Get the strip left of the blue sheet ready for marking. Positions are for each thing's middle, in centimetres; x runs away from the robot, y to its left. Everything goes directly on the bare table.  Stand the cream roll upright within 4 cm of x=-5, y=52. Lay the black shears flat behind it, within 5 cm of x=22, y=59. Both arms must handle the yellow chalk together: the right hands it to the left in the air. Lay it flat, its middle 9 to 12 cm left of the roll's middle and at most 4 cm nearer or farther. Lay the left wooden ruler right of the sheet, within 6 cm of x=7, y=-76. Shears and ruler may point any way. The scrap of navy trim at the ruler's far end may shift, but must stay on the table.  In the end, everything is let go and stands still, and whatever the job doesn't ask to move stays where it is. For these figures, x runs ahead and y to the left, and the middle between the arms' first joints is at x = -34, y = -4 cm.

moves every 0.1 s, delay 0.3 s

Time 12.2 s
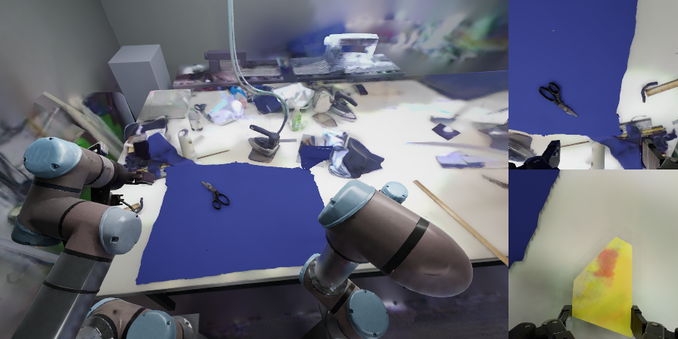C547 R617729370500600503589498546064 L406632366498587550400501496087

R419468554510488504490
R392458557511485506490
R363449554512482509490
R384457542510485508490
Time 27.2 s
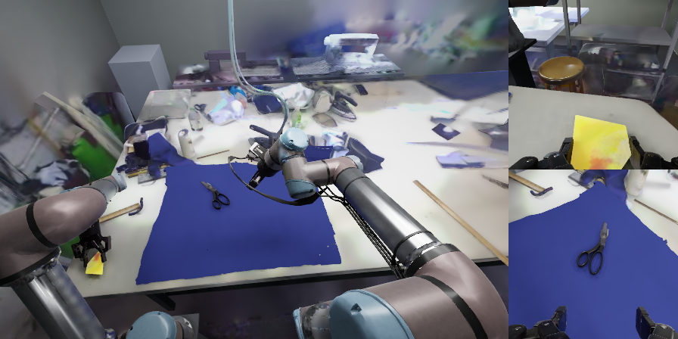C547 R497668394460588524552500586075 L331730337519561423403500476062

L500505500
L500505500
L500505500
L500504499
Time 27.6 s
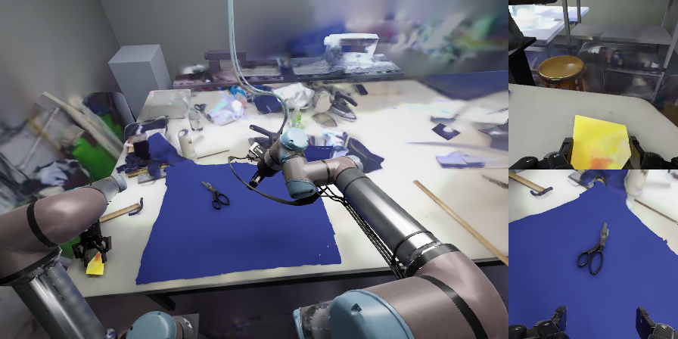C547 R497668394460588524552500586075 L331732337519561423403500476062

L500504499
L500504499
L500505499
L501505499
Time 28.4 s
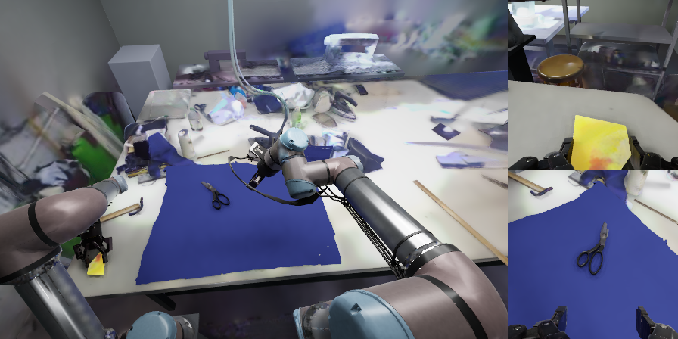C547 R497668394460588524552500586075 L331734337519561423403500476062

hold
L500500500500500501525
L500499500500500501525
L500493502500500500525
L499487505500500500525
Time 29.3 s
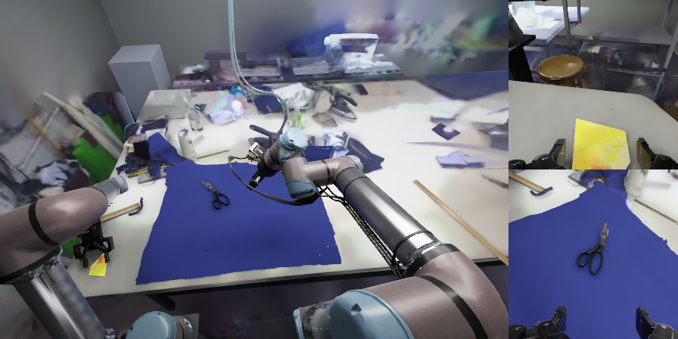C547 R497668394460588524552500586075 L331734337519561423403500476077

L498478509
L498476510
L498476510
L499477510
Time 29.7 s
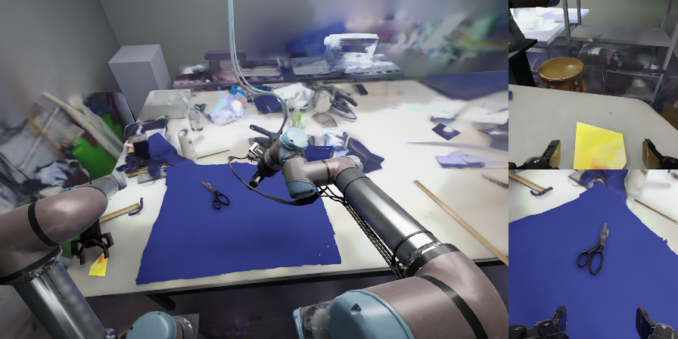C547 R497668394460588524552500586075 L330729339519561423403500476087

L499477510
L499476510
L498477509
L499482507
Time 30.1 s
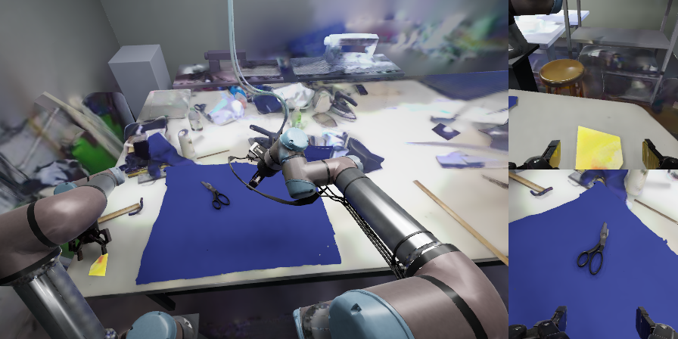C547 R497668394460588524552500586075 L330724341519560423403500476087

L499488505
L499492503
L500495502
L500497502
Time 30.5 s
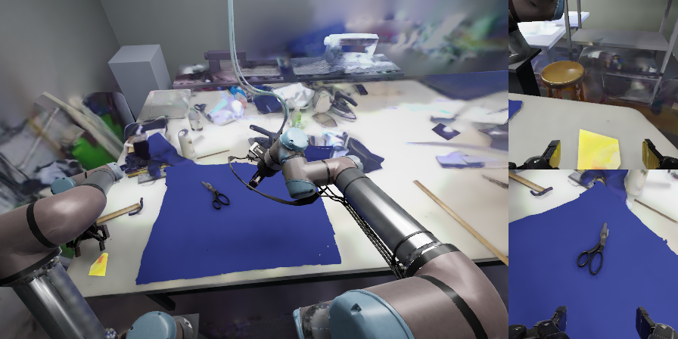C547 R497668394460588524552500586075 L329719342519560423403500476087

L500497502
L500498502
hold
hold
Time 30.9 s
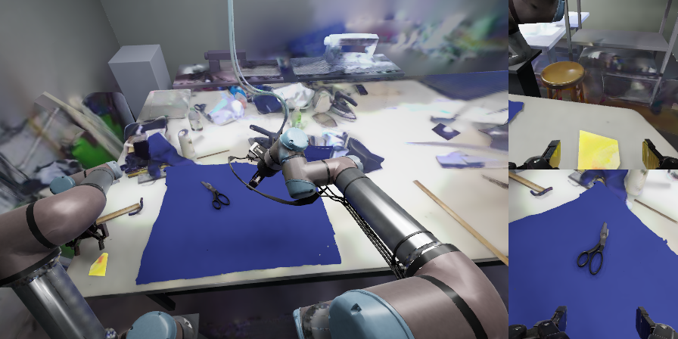C547 R497668394460588524552500586075 L329718343519561423403500476087

hold
hold
hold
hold
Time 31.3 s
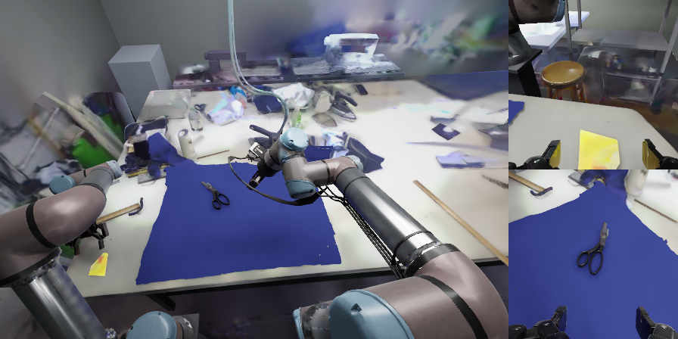C547 R497668394460588524552500586075 L329718343519561423403500476087

L499501500501501500500
L498502502502501498500
L497504504505502496500
L495507507508504493500
L492509511511505490500
L489511515514507487500
L487513519517509485500
L483514524521511483500
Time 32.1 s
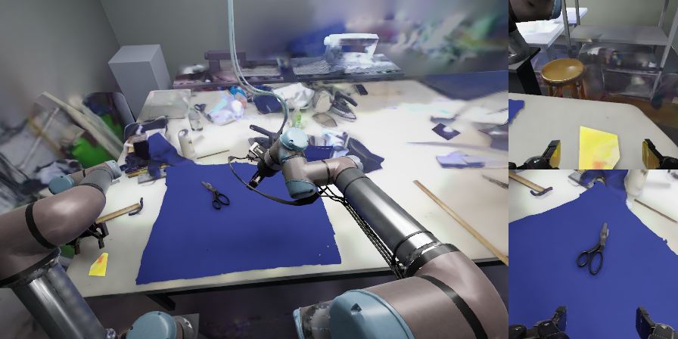C547 R497668394460588524552500586075 L329719345519563425403503478087

L480515527523514482500
L477515530526516481500
L474514533528519481500
L470512535530521482500
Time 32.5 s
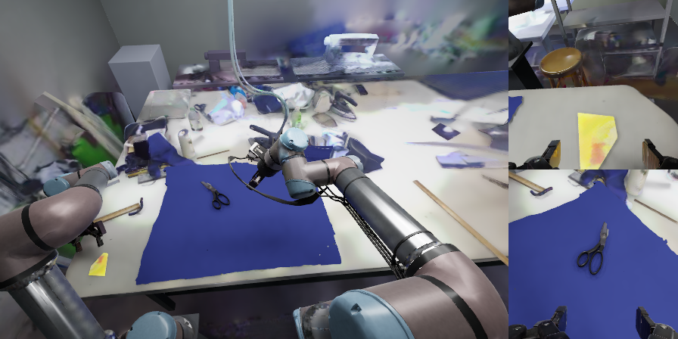C547 R497668394460588524552500586075 L326721349522571433402517487087

L467510537531524483500
L464508538532526485500
L462506538533528486500
L460503538533529489500
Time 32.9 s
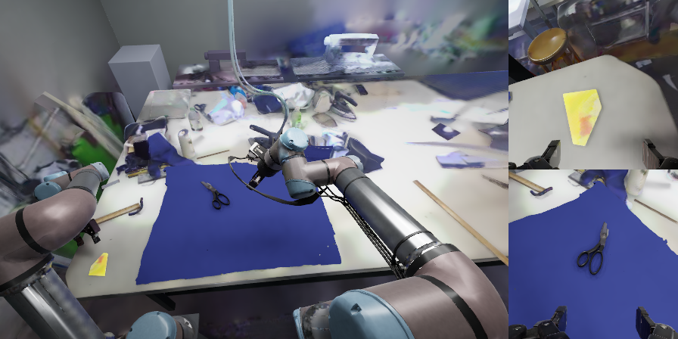C547 R497668394460588524552500586075 L320724356524582448406533507087

L459500537533530491500
L458497536532530493500
L458494534531530496500
L459492532529530498500
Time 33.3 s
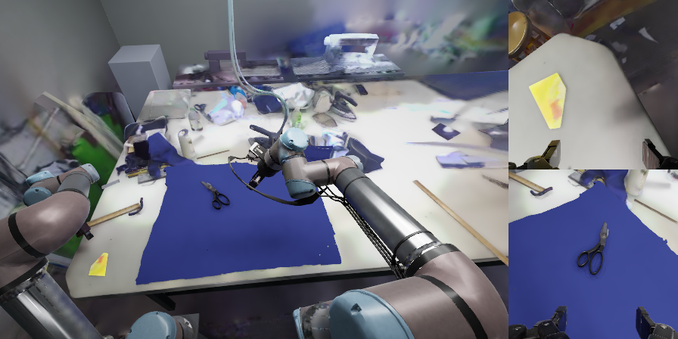C547 R497668394460588524552500586075 L311726366524591466415537537087

L460490529527529500500
L462489526525527502500
L465489523522525503500
L469489519519522504500
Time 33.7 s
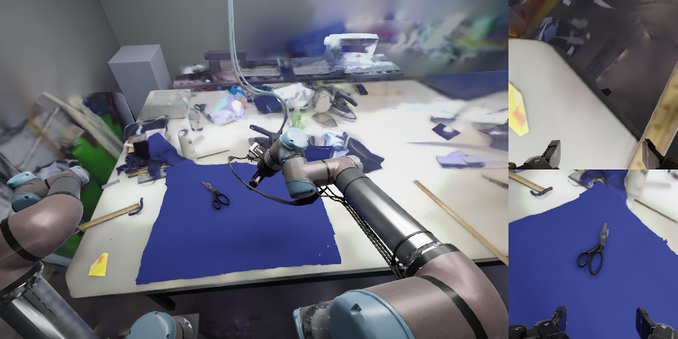C547 R497668394460588524552500586075 L301724374522597486429526566087

L473490516516519504500
L478492512513515503500
L484495508509511502500
L490497505506507501500
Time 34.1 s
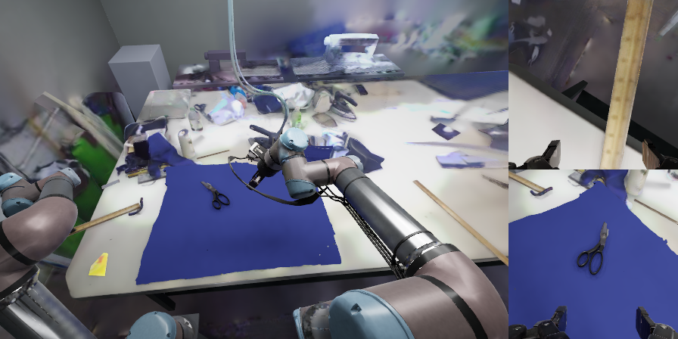C547 R497668394460588524552500586075 L293721379517598500445510583087

L494499502503504501500
L497501501
L498502500
L499502499
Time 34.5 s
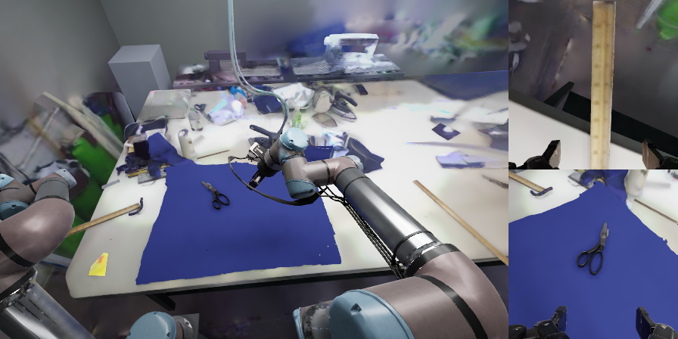C547 R497668394460588524552500586075 L288719382515599507454501589087

L499502499
L499502499
L500502499
hold
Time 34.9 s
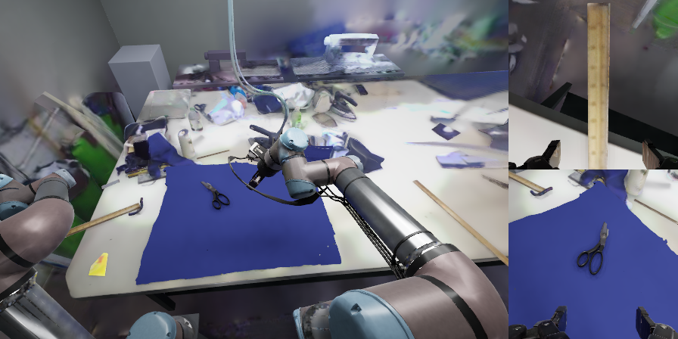C547 R497668394460588524552500586075 L288719382515599508455499589087

hold
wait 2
L500505500500500500472
L500511500500500500473
L500516500500500500472
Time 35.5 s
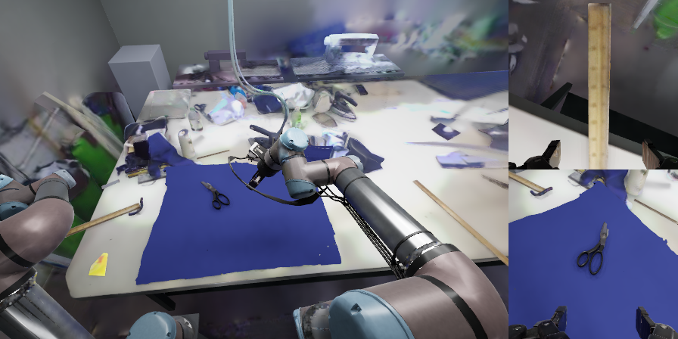C547 R497668394460588524552500586075 L288719382515599508455500589087

L500514500
L500515500500500500481
L500514500
L500515500
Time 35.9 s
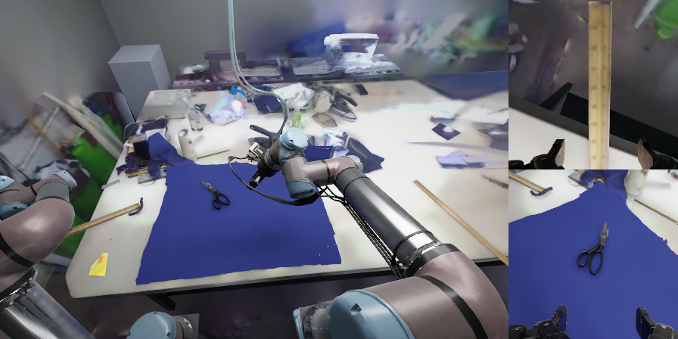C547 R497668394460588524552500586075 L288721382515599508455500589071

L500514500
L500514500
L500513500
L500512500
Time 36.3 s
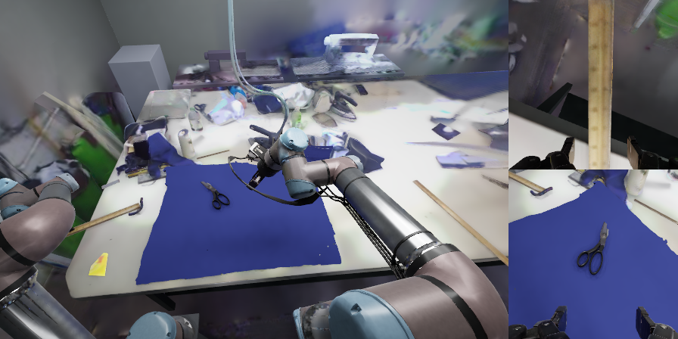C547 R497668394460588524552500586075 L288725382515599508455500589060

L500511500
L500510500
L500509500
L500507500
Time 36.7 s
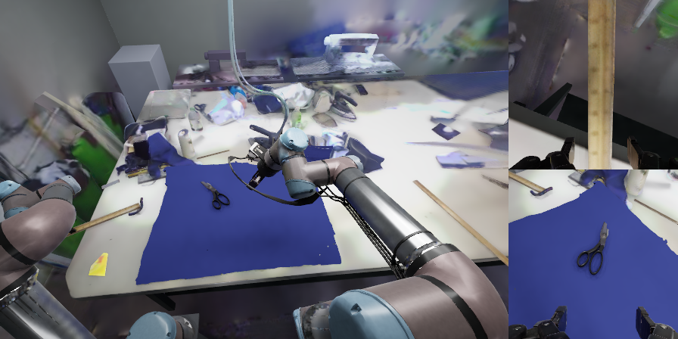C547 R497668394460588524552500586075 L288728382515599508455500589060

L500506501
L500506501
L500505501
L500505500
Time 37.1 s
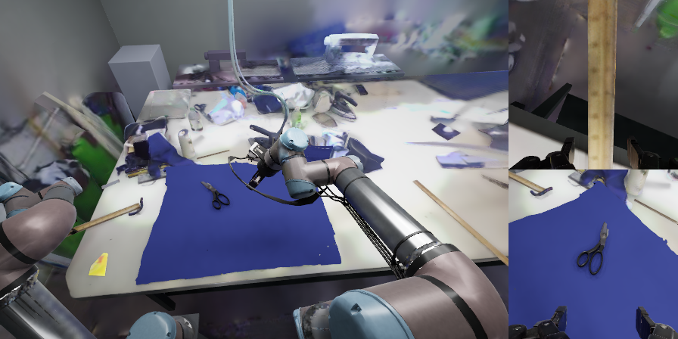C547 R497668394460588524552500586075 L288730382515599508455500589060

L500505500
L500505500
L500505500
L500504500
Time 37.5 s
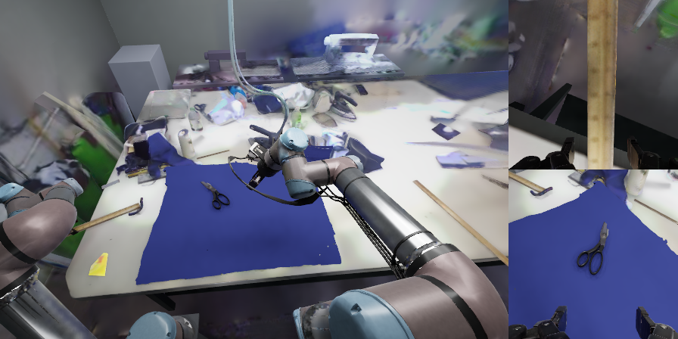C547 R497668394460588524552500586075 L288731382515599508455500589060

L500504500
L500504500
L500504501
L500504501
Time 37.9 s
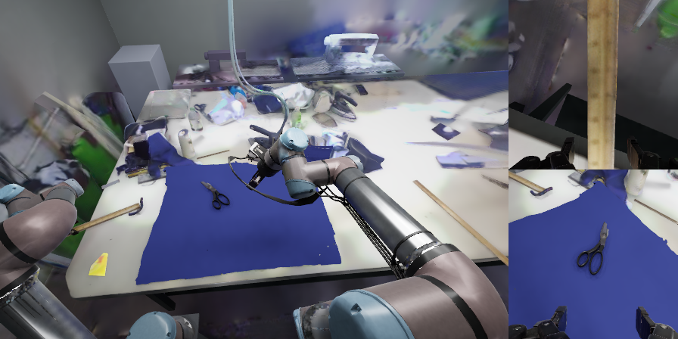C547 R497668394460588524552500586075 L288732382515599508455500589060

L500504501
L500504500
L500503500
hold
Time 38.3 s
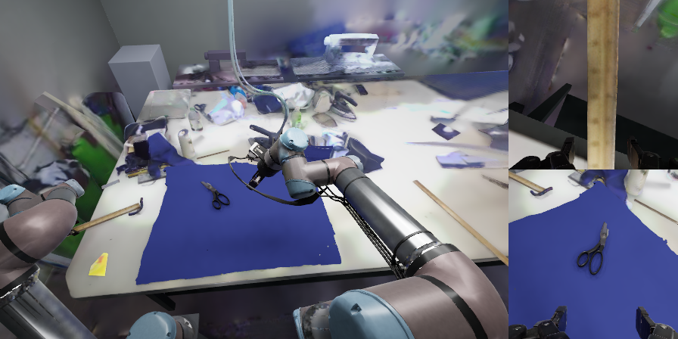C547 R497668394460588524552500586075 L288733382515599508455500589060

hold
hold
hold
hold
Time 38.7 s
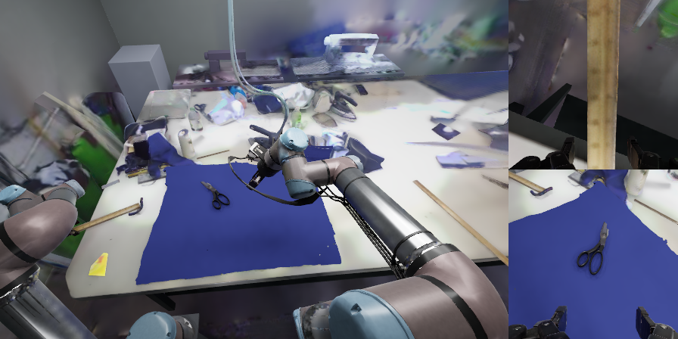C547 R497668394460588524552500586075 L288734382515599508455500589060

L500500500500499500460
L500499500500499500460
L500499500500499500460
hold
L500499500500500500460
L500499500500500500464
